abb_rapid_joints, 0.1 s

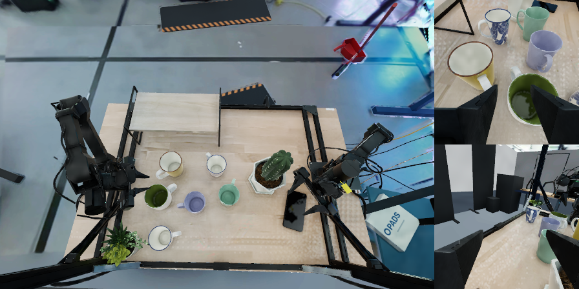R joints 39 4 1 -1 5 -8, -142 -262 200, -56 83 -8, 81 56 14, 80. L joints -67 48 33 -63 -49 -75, -75 290 162, 16 -74 -65, -98 -22 1, 40. Camera -253 21 932, 41 0 -91, 2 -100 0
T_ROB_R: MoveAbsJ [38.9,4.5,1.0,-0.5,5.1,-7.6], vmax, fine, tool0;
T_ROB_R: g_MoveTo 79.8;
T_ROB_L: MoveAbsJ [-67.2,47.8,33.4,-63.1,-49.1,-75.0], vmax, fine, tool0;
T_ROB_L: g_MoveTo 39.9;

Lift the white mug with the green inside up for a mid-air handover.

T_ROB_L: MoveAbsJ [-67.2,50.4,34.7,-64.5,-47.7,-76.2], vmax, fine, tool0;
T_ROB_L: g_MoveTo 39.5;
